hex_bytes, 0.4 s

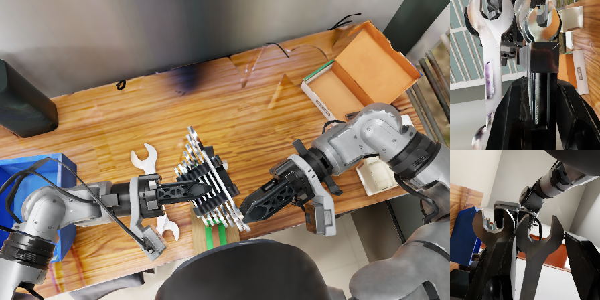R 29 504 74, -82 4 -57, 14 -95 -27, 39. L -30 536 116, 99 4 14, -6 98 16, 19. Camera 698, 0 95 31, 100 0 0

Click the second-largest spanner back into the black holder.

8137B47F8800800800FFF8057FA8008078067FEFFF
